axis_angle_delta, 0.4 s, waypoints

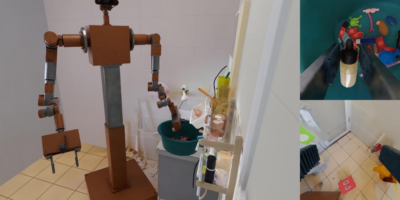R 593 -392 272, 73 -1 -68, 1 -100 2, 88. L 381 399 167, -15 46 -88, 80 -46 -38, 26. Base. Camera 1354 -358 833, -83 43 -34, 46 89 0

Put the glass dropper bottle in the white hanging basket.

right position: 0.0 0.0 0.0
left position: 8.2 -6.1 9.1; rotation: 0.43 -0.78 -0.46 17.4; gripper: 0.0
base: 0.0 0.0 0.0
